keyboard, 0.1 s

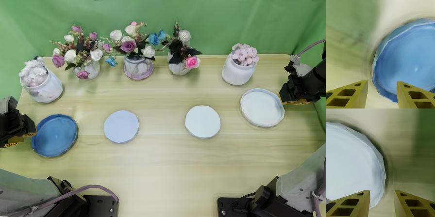R 394 536 316, -13 99 -1, 99 13 -2, 24. L -402 529 198, 11 99 6, 87 -12 48, 30. Camera 584, -1 88 48, 100 1 0

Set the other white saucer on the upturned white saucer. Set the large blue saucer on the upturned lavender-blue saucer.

R> x1 L> x1
